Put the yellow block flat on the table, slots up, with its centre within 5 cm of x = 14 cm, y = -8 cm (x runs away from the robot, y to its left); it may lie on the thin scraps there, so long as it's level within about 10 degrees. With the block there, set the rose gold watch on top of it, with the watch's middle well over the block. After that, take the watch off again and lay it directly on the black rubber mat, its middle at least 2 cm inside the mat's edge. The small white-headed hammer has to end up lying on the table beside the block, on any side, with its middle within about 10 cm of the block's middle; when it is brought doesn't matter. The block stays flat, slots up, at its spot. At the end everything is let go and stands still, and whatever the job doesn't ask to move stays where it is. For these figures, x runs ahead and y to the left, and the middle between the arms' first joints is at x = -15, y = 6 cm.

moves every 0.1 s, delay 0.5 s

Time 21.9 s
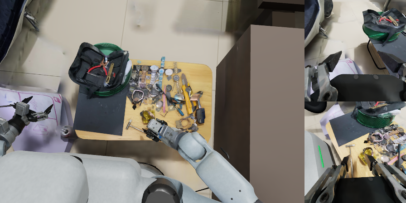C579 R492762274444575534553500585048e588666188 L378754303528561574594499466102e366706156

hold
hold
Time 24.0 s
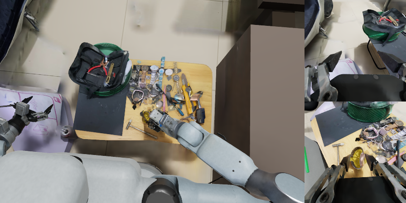C579 R493769284447577535555501583046e593663209 L378754303528561574594499466102e366706156

R499498501
R499498501
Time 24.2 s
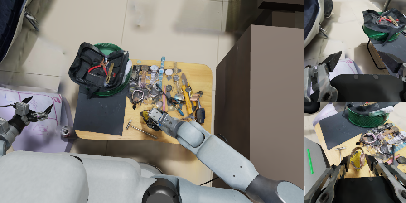C579 R492767284446576536555500583046e593664206 L378754303528561574594499466102e366706156

hold
hold
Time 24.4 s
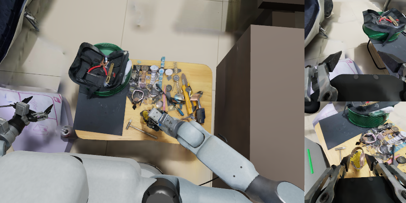C579 R492767284446576536555500583046e593664206 L378754303528561574594499466102e366706156

hold
R485501500
R471502500
R452504495
